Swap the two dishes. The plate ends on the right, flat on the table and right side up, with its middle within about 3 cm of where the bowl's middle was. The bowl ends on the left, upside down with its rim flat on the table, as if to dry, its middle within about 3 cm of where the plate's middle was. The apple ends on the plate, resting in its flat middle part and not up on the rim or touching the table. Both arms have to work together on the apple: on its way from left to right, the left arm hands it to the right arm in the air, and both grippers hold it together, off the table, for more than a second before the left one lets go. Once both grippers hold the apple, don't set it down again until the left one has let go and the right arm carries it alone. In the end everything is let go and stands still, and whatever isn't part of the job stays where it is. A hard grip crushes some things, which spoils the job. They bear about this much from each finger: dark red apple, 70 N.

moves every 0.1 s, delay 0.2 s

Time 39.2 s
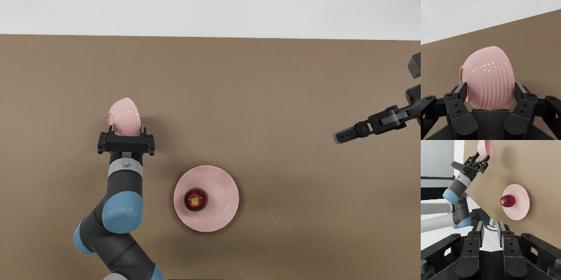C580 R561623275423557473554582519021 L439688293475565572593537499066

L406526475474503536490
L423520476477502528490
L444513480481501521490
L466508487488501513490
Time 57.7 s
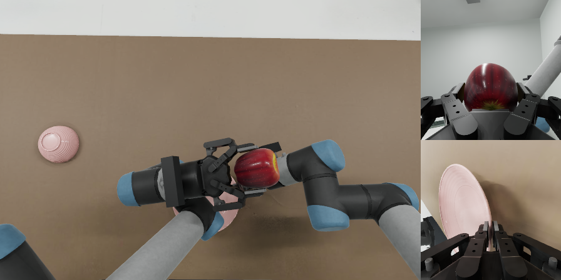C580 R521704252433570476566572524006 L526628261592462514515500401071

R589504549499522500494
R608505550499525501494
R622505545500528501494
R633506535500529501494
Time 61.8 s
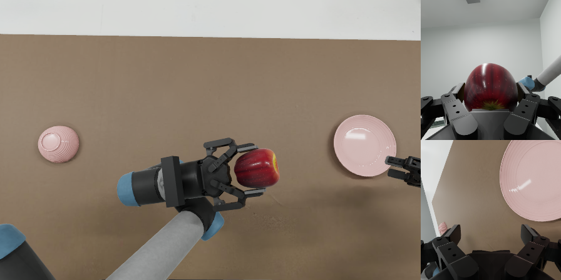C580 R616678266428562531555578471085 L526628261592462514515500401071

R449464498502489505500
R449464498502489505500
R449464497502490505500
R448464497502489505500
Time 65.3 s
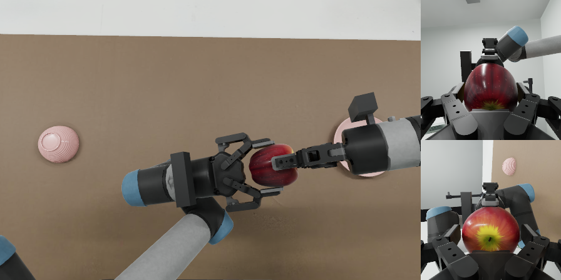C580 R529619262408537486537593505085 L531618261592463514515499401071

R498497499 L501496500
R498497499 L501497500
R498497499500501500460 L501497500
R499498499500501500460 L500497501
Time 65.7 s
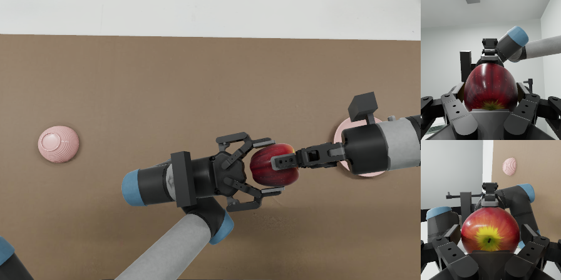C580 R529619262408537486537593505085 L532618261592463514515499401071

R500499499500500500460 L500497501
R502499499500500500460
R501499499500500500460
R502499500500500500460
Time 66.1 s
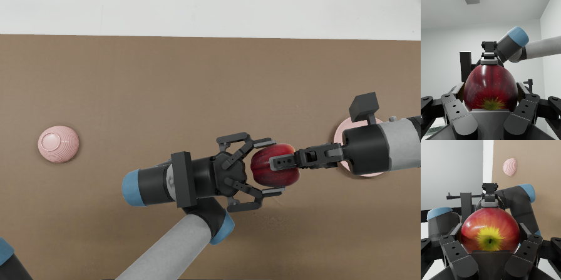C580 R529618262408537486537593505073 L532617261592463514515500401071

hold
hold
hold
hold
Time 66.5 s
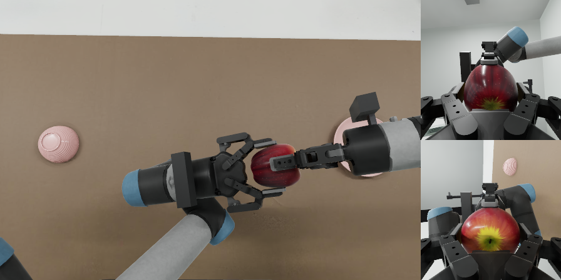C580 R529618261408537486537593505073 L532617261592462514515500401071

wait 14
L500500502500500500514
L499500502500500500514
L499500501500500500514
L499501501500500500509
R508486501 L492492499
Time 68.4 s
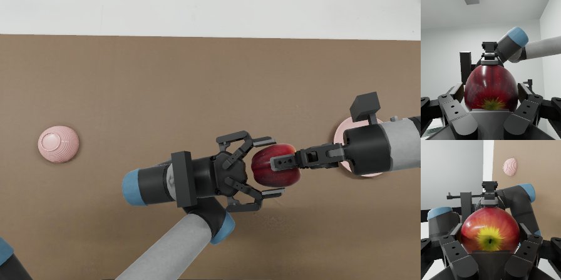C580 R529618261408537486537593505073 L532617261592462514515500401080

R516471502 L484483497
R522460504 L478476496
R523460504 L478476496
R514475503 L486485497
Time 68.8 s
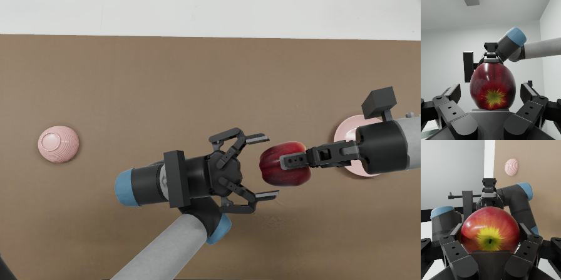C580 R533611262408537486537593505073 L528613261592462514515500401085

R506490502 L494494498
hold
hold
hold
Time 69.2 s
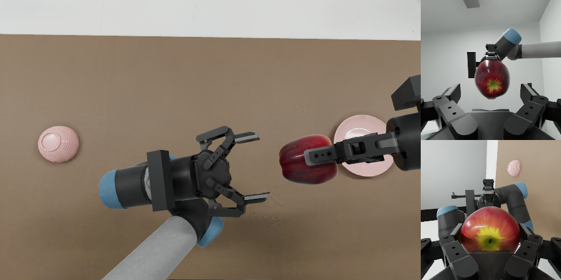C580 R537603263408537486537593505073 L524608261592462514515500401085

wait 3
R501503500500500499490
R504510502501499498490
R510521505501498495490
R517532508501497492490
R524543511501497490490
R529552513502497488490
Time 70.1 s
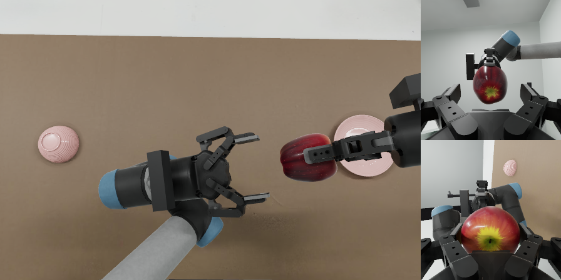C580 R539608264410541485540591507073 L524608260592462514515500401085

R535561515502497485490
R541567516502497483490
R547573518502498481490
R551576519503499480490
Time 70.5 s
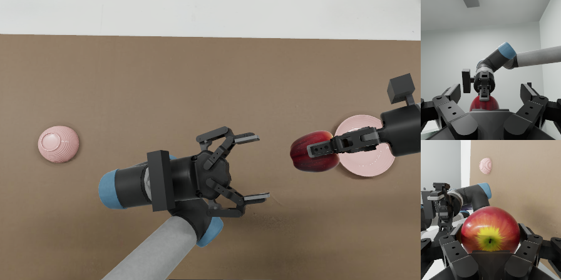C580 R548624268417553483552585511073 L524608260592462514515500401085

R556577519503500478490
R559576518503501478490
R563574518503503477490
R564571516503504477490
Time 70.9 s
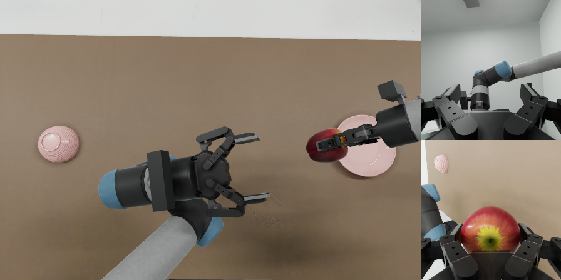C580 R566651275433573484571568515073 L524608260592462514515500401085

R565566515503505476490
R563561512503506477490
R562554510503506478490
R558547507503507480490
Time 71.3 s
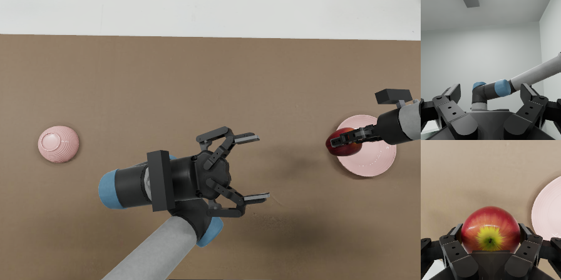C580 R589676281457590489589544514073 L524608260592462514515500401085

R554540505503507481490
R548533502503507483490
R542527500502506485490
R534521499502505488490
